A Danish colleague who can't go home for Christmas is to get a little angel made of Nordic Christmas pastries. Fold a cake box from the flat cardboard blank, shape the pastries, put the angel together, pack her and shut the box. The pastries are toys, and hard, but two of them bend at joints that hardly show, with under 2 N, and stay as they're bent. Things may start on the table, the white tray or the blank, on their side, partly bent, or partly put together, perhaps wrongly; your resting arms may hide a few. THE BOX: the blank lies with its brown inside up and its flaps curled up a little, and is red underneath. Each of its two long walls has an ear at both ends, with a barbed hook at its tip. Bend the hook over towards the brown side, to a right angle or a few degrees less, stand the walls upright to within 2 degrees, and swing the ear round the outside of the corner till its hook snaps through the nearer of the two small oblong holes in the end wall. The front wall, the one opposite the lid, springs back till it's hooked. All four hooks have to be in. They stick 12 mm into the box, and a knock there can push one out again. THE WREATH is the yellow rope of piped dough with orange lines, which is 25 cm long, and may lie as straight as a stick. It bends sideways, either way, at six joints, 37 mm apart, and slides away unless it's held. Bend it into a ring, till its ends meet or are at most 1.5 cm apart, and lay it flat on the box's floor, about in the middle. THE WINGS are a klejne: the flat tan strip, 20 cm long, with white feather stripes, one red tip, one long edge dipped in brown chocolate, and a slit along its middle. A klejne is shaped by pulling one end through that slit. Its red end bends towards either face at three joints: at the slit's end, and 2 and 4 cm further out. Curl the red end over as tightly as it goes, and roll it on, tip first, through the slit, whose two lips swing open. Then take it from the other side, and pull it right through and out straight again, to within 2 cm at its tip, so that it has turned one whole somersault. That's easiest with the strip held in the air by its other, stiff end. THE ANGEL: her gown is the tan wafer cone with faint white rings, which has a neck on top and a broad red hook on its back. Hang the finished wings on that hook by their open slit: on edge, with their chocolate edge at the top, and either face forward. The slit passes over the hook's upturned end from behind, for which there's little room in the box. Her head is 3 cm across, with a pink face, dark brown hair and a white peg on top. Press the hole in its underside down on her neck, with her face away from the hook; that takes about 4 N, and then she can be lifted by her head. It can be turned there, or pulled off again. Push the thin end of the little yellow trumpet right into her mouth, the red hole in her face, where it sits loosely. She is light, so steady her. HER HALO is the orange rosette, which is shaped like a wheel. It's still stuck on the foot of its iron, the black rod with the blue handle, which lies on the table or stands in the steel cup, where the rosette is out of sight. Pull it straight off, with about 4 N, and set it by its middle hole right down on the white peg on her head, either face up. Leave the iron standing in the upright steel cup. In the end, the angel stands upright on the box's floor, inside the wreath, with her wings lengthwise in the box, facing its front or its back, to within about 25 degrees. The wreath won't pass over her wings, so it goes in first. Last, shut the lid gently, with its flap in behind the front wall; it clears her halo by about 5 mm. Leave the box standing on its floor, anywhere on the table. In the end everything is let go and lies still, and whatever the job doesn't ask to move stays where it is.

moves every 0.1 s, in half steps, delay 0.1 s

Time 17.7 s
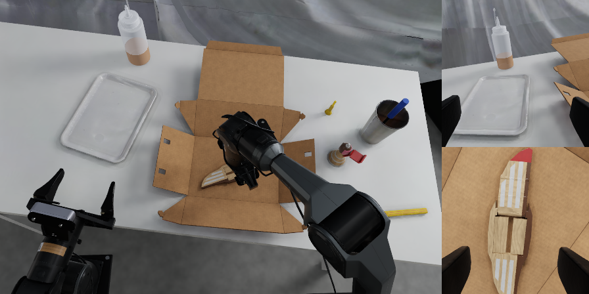C565 R521701333509599508542504409074 L440672312516514598597516481100

R490512503496512496500
R490512501496514496500
R494508499496510496500
R498508496496506496500
R502506496496502496500
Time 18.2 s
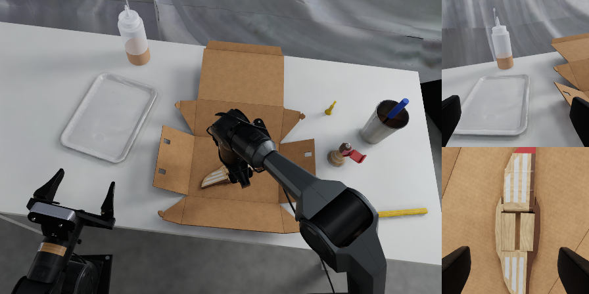C565 R519702334509599508536504407074 L440672312516514598597516481100

R504504496496502496500
R503504494496502496500
R503504494496502496500
R503504494496502496500
R503504494496502496500
R503504494496502496500
R502504496
R502504498
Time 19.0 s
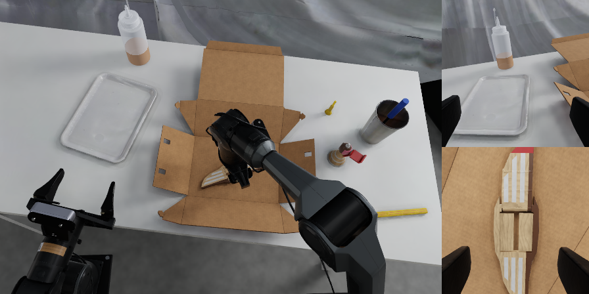C565 R519703333510599507536503407074 L440672312516514598597516481100

hold
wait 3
R504520500
R508536501
R506538501500498500500
R504538504
